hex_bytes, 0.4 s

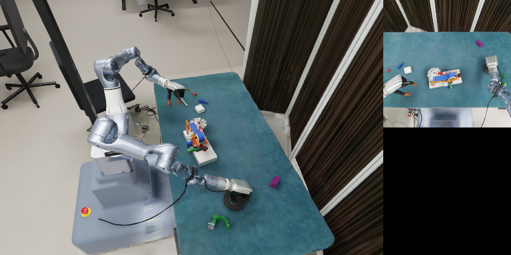R 235 1117 509, 0 100 0, 97 0 24, 41, tips -23 95 111, -39 129 134, -34 77 77, -48 82 64, -65 80 58. L -110 934 1024, -9 56 -83, 75 -51 -42, 66, tips -3 86 130, 11 139 149, 13 82 71, 32 78 72, 49 80 66. Camera 1142, -1 75 67, 100 1 0

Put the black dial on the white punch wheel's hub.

8007F97248048067FFFFF800800800800800800800800800800800800800800800800800800800800800538800800800800800800800800800800800800800800800
